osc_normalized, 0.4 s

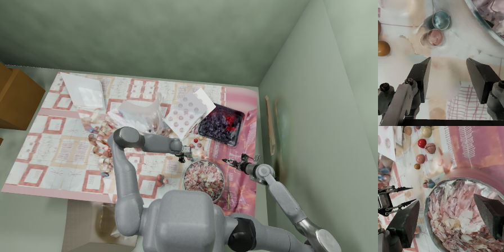R 369 -235 226, 33 54 -77, -17 -77 -61, 68. L 403 44 67, 1 -22 -98, -100 -3 0, 43. Camera 64 6 1435, 41 2 -91, 10 -100 2

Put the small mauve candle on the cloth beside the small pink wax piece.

[0.000, 0.000, 0.000, 0.000, 0.000, 0.000, -0.54, 0.057, -0.059, -0.044, 0.013, 0.003, -0.024, 0.04]
